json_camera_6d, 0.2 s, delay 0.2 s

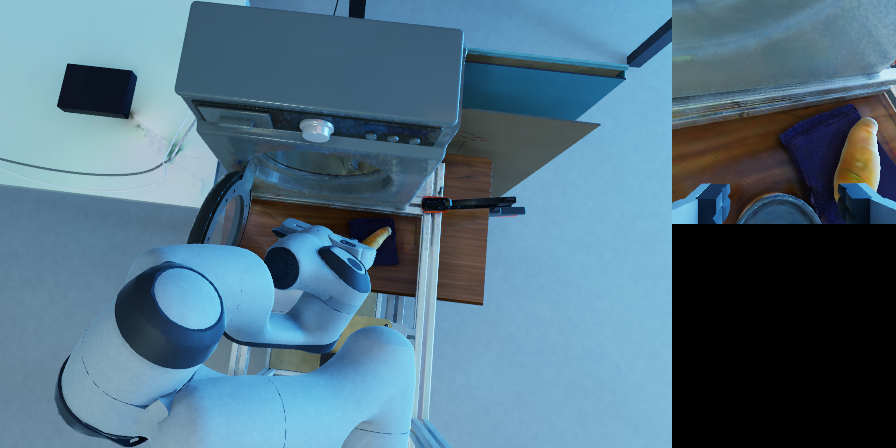R 1 29 1028, 32 -15 94, 91 33 -26, 62. Camera 1081, 0 -19 -98
{"arm": {"position": [0.001, 0.029, 1.028], "rotation": [0.271, -0.932, -0.240, 0.908, 0.330, -0.257], "gripper": 0.062}}

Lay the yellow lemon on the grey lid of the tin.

{"arm": {"position": [-0.045, 0.032, 1.021], "rotation": [0.008, -0.997, -0.073, 0.993, 0.016, -0.120], "gripper": 0.063}}
